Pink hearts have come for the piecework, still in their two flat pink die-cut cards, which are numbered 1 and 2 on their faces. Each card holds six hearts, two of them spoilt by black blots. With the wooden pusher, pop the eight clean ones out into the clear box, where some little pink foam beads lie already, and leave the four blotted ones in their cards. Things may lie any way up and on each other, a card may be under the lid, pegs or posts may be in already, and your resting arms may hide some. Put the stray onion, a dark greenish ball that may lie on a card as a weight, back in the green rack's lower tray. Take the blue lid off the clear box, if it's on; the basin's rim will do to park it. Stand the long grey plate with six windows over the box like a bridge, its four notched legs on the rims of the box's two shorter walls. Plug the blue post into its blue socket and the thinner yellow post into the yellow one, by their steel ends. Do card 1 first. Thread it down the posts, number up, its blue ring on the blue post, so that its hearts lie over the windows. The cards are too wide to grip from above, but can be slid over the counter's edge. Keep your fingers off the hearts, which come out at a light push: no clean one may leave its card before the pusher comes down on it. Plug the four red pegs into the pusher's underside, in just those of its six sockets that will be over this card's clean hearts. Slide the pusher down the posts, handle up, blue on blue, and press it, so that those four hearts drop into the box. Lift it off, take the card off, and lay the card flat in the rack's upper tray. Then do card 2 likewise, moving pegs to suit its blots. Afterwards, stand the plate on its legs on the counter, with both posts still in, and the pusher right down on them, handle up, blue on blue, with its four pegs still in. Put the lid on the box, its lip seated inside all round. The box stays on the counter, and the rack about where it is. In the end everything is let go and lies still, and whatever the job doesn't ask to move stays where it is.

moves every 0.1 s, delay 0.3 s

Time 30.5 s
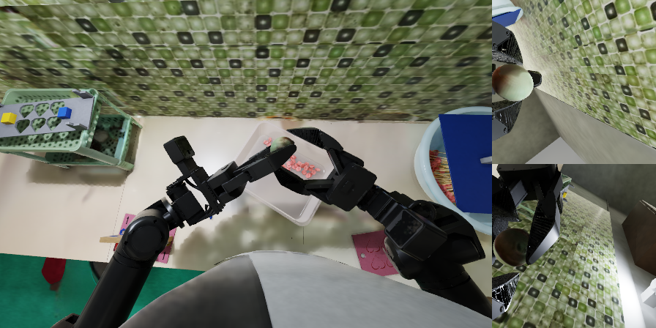C575 R510581283413483547549451572061e599580178 L519579282585465539489415448041e427581184

L499502501
L500502501
R500498499 L500502501
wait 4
R508502496e505496498
R522505487e514489493
R526509486e516487492
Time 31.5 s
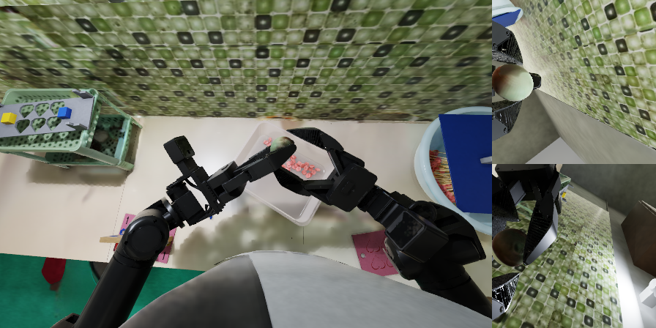C575 R510580282413482547549451572061e599579177 L519580282585466539489415448041e427581184

R514508493e508493496
R504504499
hold
hold
hold
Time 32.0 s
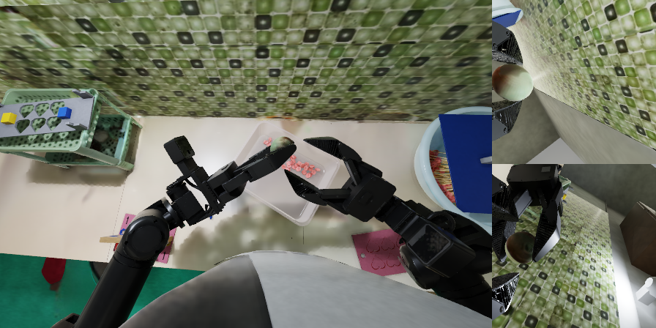C575 R517582278413482547549451572061e603576175 L519580282585466539490415448041e426580183

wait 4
L489509505499497502490e497497497
L460534516497488508490e491488486
L420565523494479516490e484475474
L382585517492473523490e479462466
L353585502492471529490e476453464
L407549494495483519490e485469478
L405535485497486520490e486467481
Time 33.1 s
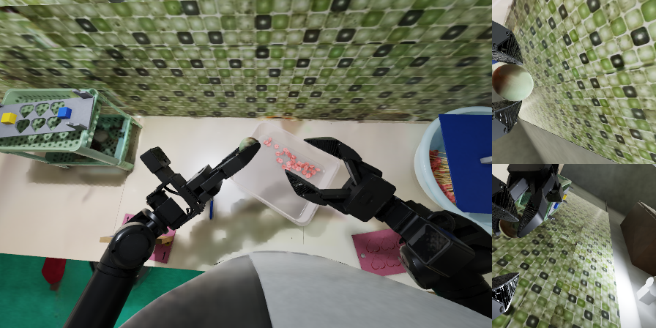C575 R518582278413482547549451572061e603576175 L490601290576485563520413455041e422573176

L381529478498484526490e484459480
L377525472497485528490e484457482
L425508479498492518490e490471490
L470501490499498507490e495487496
L494500497
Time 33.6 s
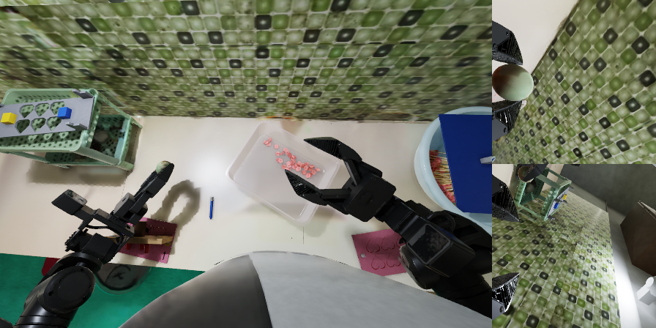C575 R518582278413482547549451572061e603576175 L432622282551517584567430474041e415556165

hold
hold
hold
L481507500498499507490e495497502
L428521501494495523490e482489509
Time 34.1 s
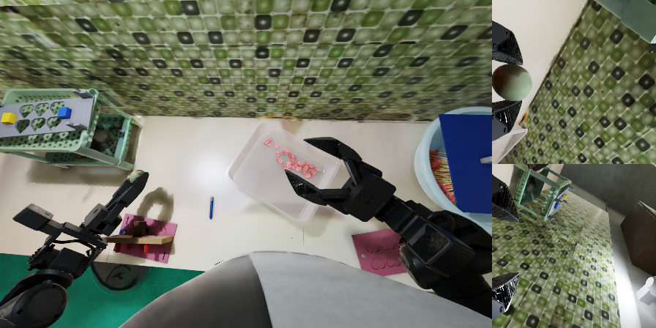C575 R518582278413482547549451572061e603576175 L424622280548521585571434476041e411549164

L366522504491491540490e469481517
L332503509492490548490e464477524
L395491508497494529490e478485516
L414478509499494524490e483487514
L425480507498495522490e486488512
L454482507500497513490e491493508
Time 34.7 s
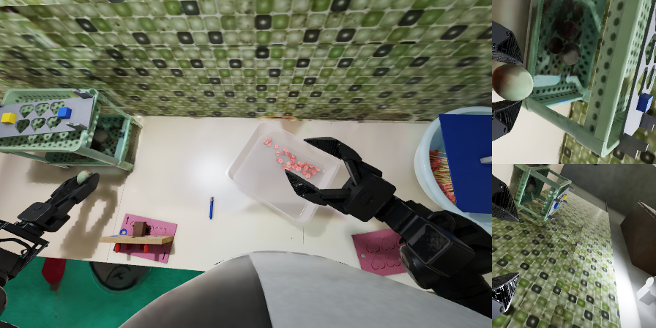C575 R518582278413482547549451572061e603576175 L370627282517549585598481491041e401544170

L491495502
hold
hold
hold
L500504514
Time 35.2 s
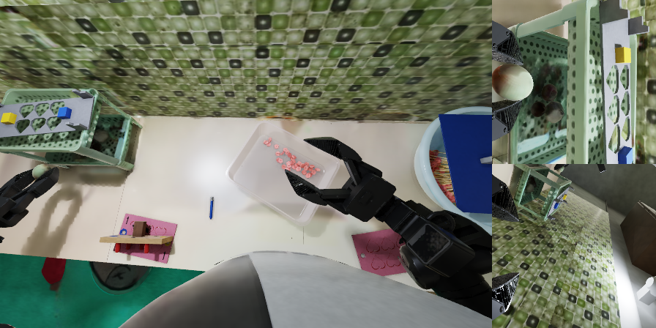C575 R518582278413482547549451572061e603576175 L352622284503553585600500496041e396541175

L500508528
L502508532
L501512530
L500515529
L501514526
L501514517
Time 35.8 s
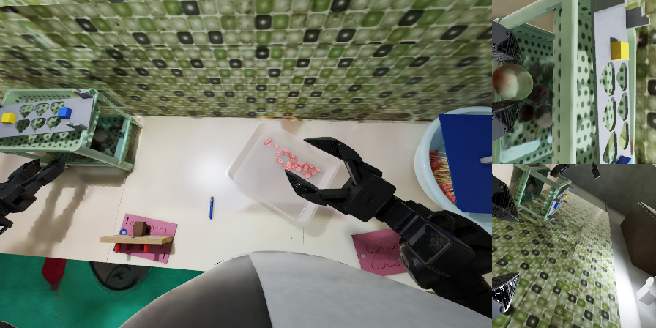C575 R518582278413482547549451572061e603576175 L351626295503553585600501496041e393544181

L501516510
L500515506
L500512505
L500509504
L501507504
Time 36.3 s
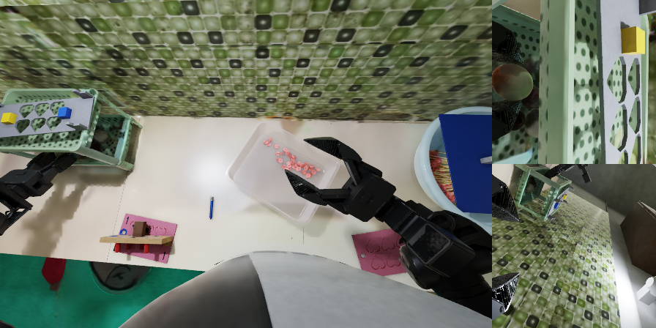C575 R518582278413482547549451572061e603576175 L352633303503553585600500496041e391550189

L501506503
L501505503
L501505502
L501505503
L500505502
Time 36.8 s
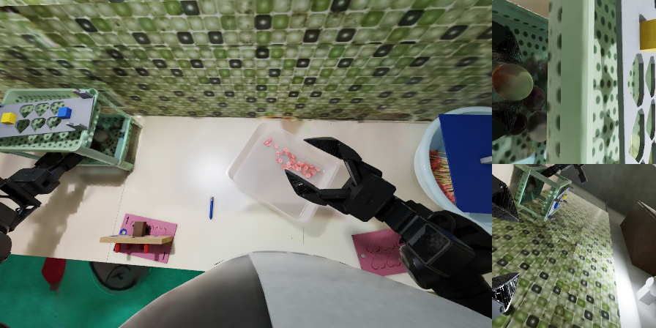C575 R518582278413482547549451572061e603576175 L352637304503553585600500496041e392553191

L500503501
hold
hold
hold
L501500501500501500516
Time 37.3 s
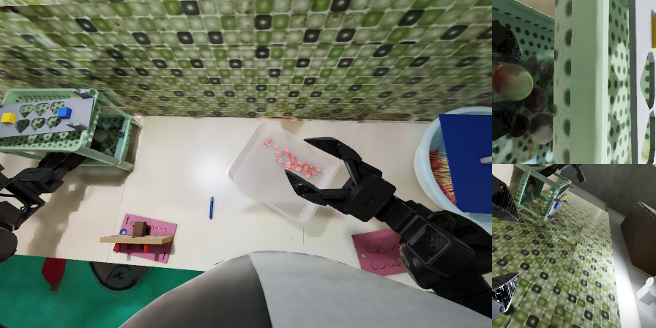C575 R518582278413482547549451572061e603576175 L352638305503553585600500496041e392554193

L500500501500501500516
L500500500500500500514
L500500499500500500507
hold
hold
hold
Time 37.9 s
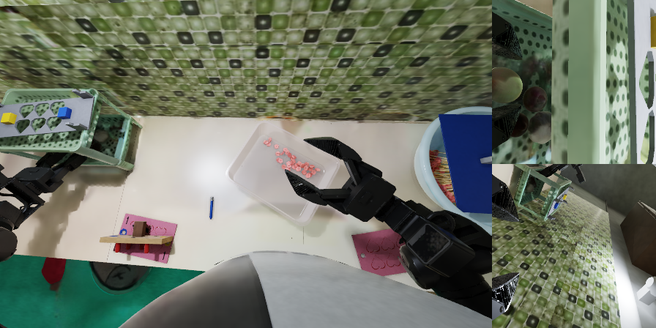C575 R518582278413482547549451572061e603576175 L352638305504553585600500495055e392553192

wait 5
L499480488
L498461476
L496457464
L497461458
L496463457499499500500
L495461460498498500500
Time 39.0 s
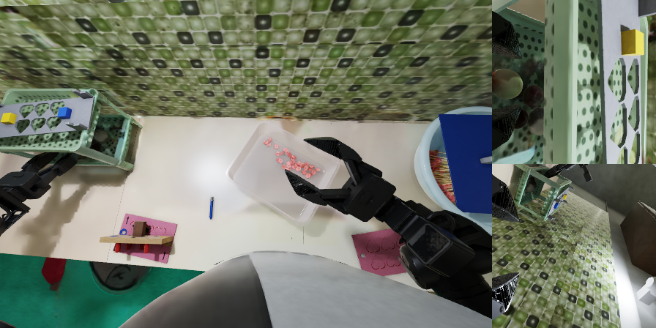C575 R518582278413482547549451572061e603576175 L352626297504553585600500495056e393545184

L493455471492498500500
L491449480487498501500
L492444491487499502500
L491446493487498501500
L492458505486498501500
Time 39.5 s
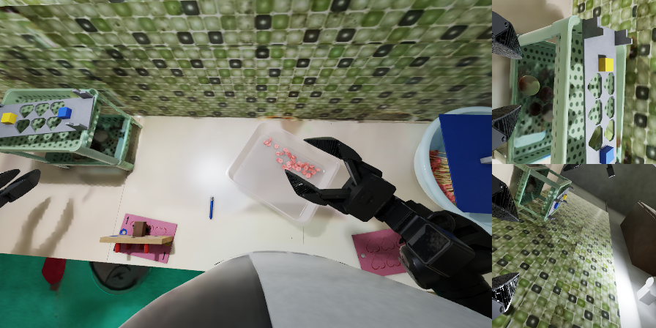C575 R518582278413482547549451572061e603576175 L349606279502562579600498498056e396526171

L493468516485499502500
L496483530486499501492
L495493536488499501492
L497499533491499501494
L497501528493499500492
